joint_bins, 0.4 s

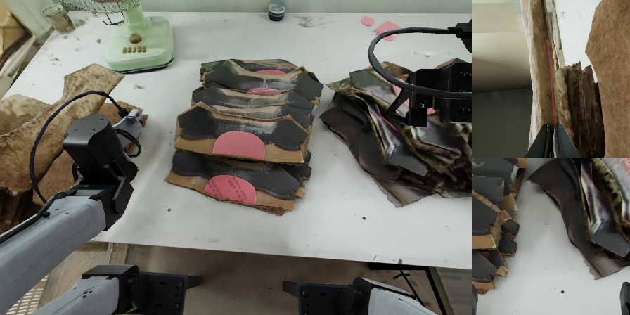R joints -12 77 98 -83 -6 -11, 280 -270 299, 47 1 -88, 0 -100 -1, 98. L joints 3 69 22 32 -45 79, 318 363 172, 65 74 -18, -12 -14 -98, 5. Camera 54 0 552, 47 5 -88, 6 -100 -2

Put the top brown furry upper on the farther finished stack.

128 128 128 128 128 128 255 128 129 128 129 128 128 0
